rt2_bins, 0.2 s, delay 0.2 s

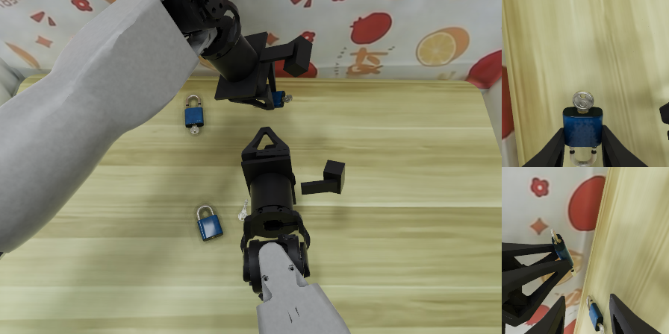R 525 -71 75, 96 4 -27, -26 -17 -95, 36. L 601 -71 90, 4 -48 -88, -98 17 -14, 29. Camera 242 -56 561, 44 2 -90, 3 -100 -1

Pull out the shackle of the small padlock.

0 148 133 129 117 109 131 148 129 127 130 134 136 146 255
